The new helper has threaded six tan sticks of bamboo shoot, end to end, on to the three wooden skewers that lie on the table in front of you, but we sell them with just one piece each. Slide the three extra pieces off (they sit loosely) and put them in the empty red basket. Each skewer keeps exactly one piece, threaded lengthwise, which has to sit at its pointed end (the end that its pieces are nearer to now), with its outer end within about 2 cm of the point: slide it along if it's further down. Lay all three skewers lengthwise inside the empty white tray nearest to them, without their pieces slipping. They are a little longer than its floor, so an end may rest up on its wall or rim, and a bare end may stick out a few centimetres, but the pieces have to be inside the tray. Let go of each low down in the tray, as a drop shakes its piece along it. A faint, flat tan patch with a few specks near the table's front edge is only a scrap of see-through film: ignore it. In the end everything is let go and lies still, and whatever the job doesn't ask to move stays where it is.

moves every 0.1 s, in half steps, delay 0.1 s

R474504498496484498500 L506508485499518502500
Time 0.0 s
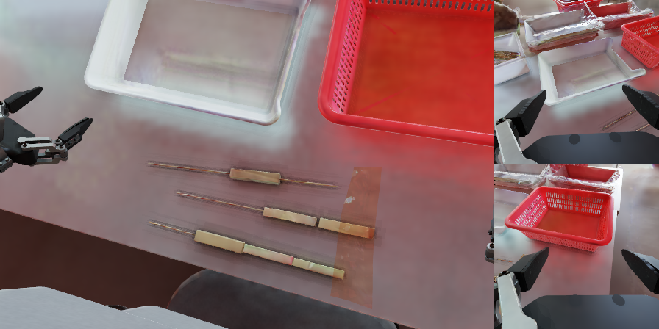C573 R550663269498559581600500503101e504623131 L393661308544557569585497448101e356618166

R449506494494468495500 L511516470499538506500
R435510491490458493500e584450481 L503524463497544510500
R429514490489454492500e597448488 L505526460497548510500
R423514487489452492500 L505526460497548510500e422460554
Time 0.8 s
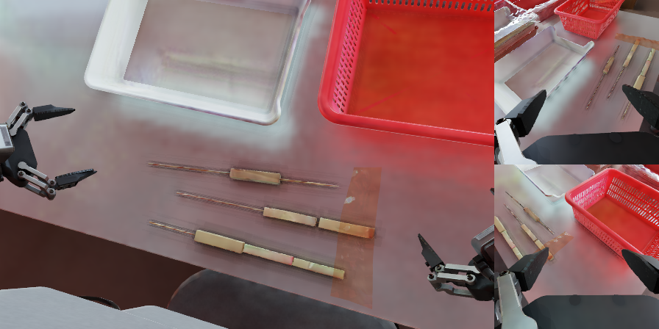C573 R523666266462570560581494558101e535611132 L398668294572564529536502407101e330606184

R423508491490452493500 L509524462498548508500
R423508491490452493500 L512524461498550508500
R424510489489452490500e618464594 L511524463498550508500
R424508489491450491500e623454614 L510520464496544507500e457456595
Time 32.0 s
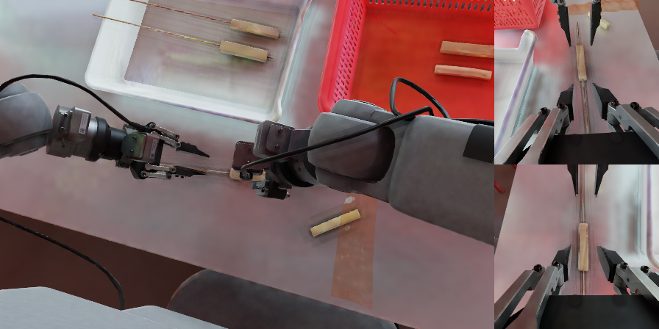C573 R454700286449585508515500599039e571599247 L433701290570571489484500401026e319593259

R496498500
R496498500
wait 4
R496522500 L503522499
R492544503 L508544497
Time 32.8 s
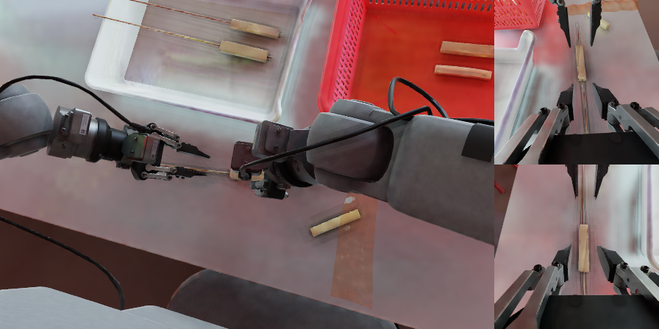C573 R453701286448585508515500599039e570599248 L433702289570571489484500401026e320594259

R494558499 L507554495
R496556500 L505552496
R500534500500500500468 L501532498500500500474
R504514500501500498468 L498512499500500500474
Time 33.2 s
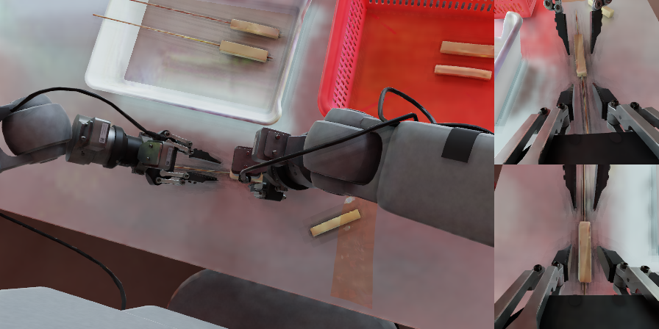C573 R451710286448585508515500599034e567604250 L435711288570570489484500401021e322600261

R504504500501500498478e497486514 L498500504500498500485
R503502499498500499493e496484516
R530504495498498499493 L477500506
R556502493500500500493 L457500509
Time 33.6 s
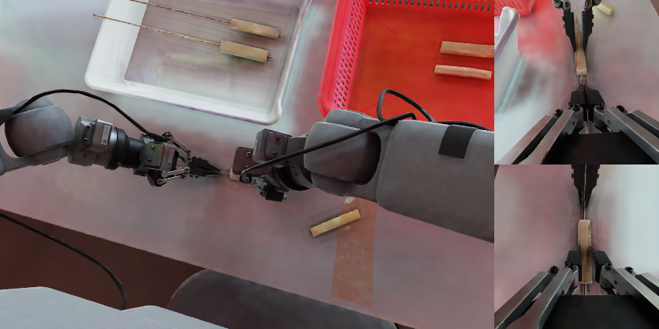C573 R452710286447585508515500599015e567602251 L435712288570570489484500401002e322600261

R572506493 L444502511
R564504491 L448500509
R539504494 L468500506
R517504498 L486502504
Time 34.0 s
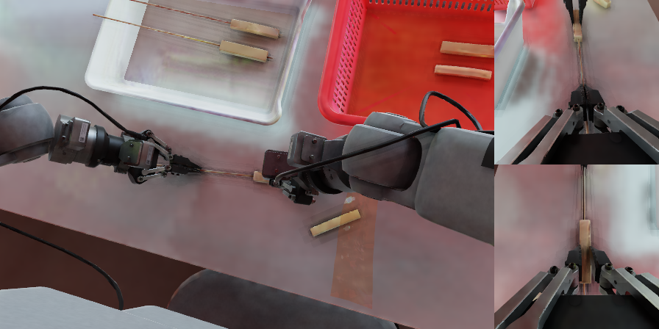C573 R462710285447584508515500599015e572598245 L426711290570570489485500401002e320596259

R507502499499500497518
R505502498499500497518
R504502497501500498513
hold
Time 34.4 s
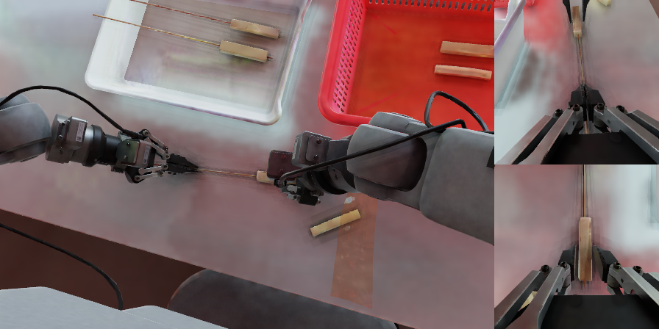C573 R464711285448585508515500599030e573597244 L425712290570571489485500401002e320596259

R515480497500500500505
R533460497500500500505
R549450489500494500507
R551448480500490500505
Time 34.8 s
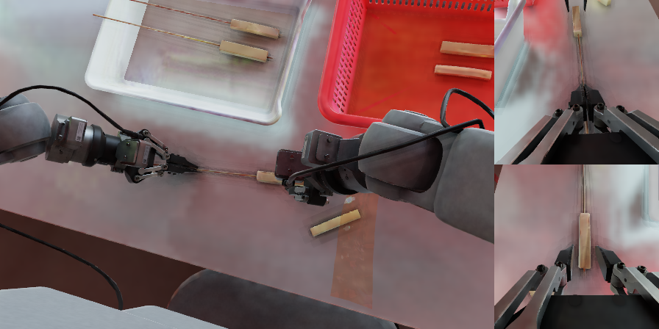C573 R469706283448585507514500599036e576593241 L425712290570571489485500401002e320596259

R553468469502474501500
R547486457502458501500
R554498454499454497500e507486488 L495470502
R555500456501456498500e507492488 L487442502
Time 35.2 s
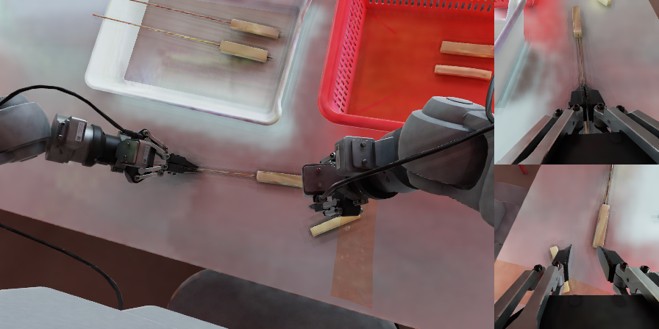C573 R479700275447585494490500599039e580585235 L425711290570570489485500401002e320595259

R545500465502462501500 L487430507
R543502466501466498500 L491432504
R524502484501484498500 L496458503
R505502498 L501484503
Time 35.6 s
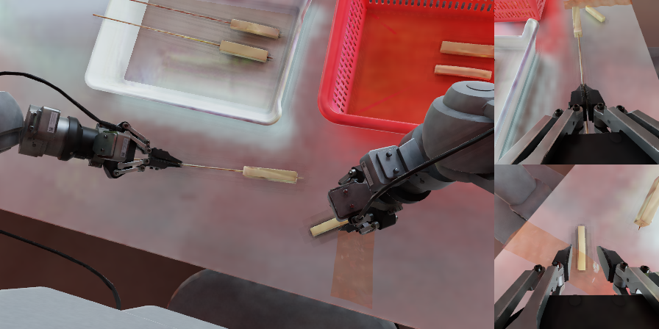C573 R487700267451585481464500593039e581584234 L422699290570571489485500401002e317587256

L503498499
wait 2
R496522498 L497478519500502500499
R493544496 L491458538
R493554492 L480452585504504502499
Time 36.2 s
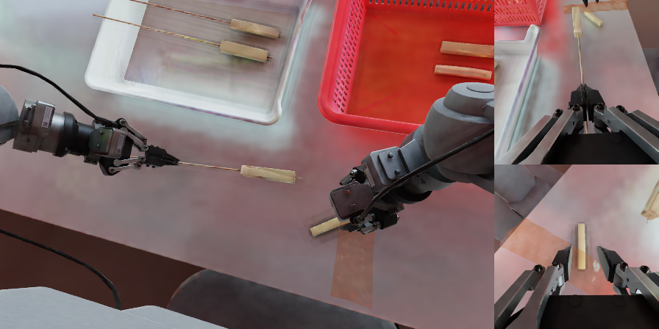C573 R487703267451585482464499593039e580585235 L422695292570570487484499401002e317586256

R492552494 L472460609504506502499
R496530495498498499468 L469474635505504503499
R500510496498498499468 L466490638504506505499
R502502501500500500479e501508494 L465494640504506505499
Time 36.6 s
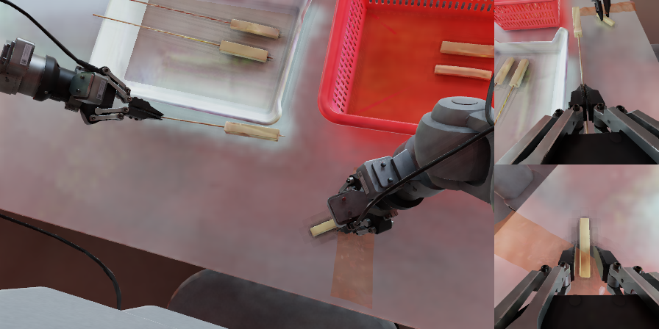C573 R486710266451585481463500593029e578589239 L417689308568571484479499402002e318588259

R500500500500500500495e502508492 L463494643504504505499e546564558
R502476513500500500495 L467504627504502505499e550560556
R504450522500500500495 L474512610504502502499
R506414544 L479538566503500511499
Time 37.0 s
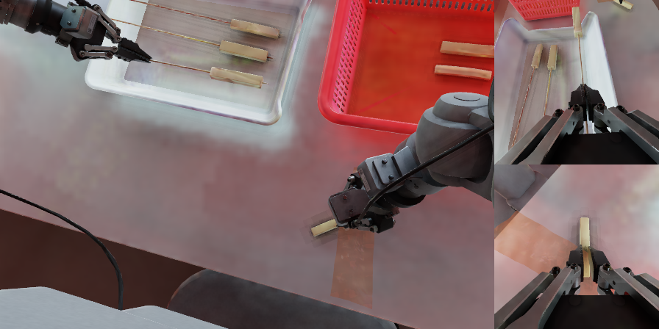C573 R487708266452585480463501593012e579588237 L410689336565574481473500404002e328601272

R508392554 L488554539506496519499
R513382566e514470478 L498560508504500518499
R519382567e511476479 L504554500504502514499
R537408571504512502490 L500532500503500508499
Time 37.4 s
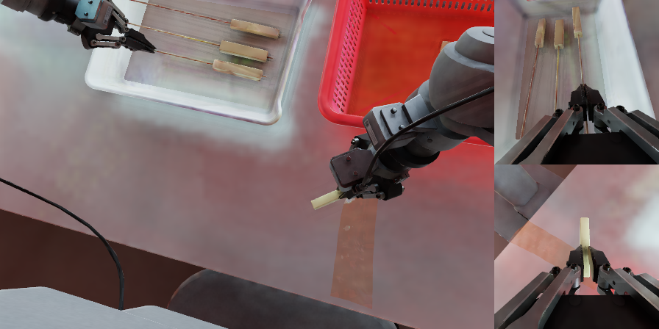C573 R489690275452585479463502593012e581582235 L408697343557581484473500404002e333604277

R558434578504522500490 L499510497
R588468578501532498490
R598484581503536499490
R610496578501540498490e511514458
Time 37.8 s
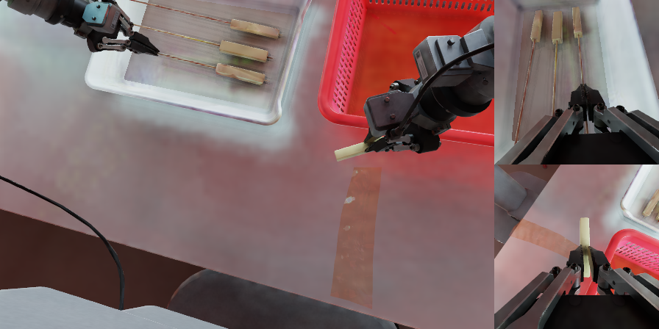C573 R502675291449585489479500598012e583577229 L408701343554583485473500404002e334605278

R610496578500540500490e509518466
R607502576500540500490
R606508574501540498490
R588532560500532500490
